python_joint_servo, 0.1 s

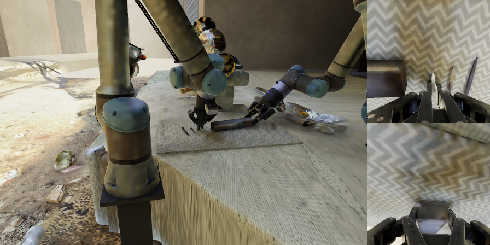R joints 104 -71 138 -168 -43 -75, 321 -49 47, -7 74 -67, -100 -9 0, 57. L joints 16 -87 142 -150 -67 -78, 329 183 36, 40 3 -92, -8 100 0, 11. Camera -588 450 369, 93 -20 -31, -21 -98 0
right.servo_j([1.823, -1.244, 2.414, -2.931, -0.746, -1.313])
right.gripper.move(0.057)
left.servo_j([0.271, -1.520, 2.472, -2.620, -1.170, -1.355])
left.gripper.move(0.011)

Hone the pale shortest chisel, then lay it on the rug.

right.gripper.move(0.018)
left.servo_j([0.272, -1.512, 2.475, -2.631, -1.171, -1.354])
left.gripper.move(0.000)
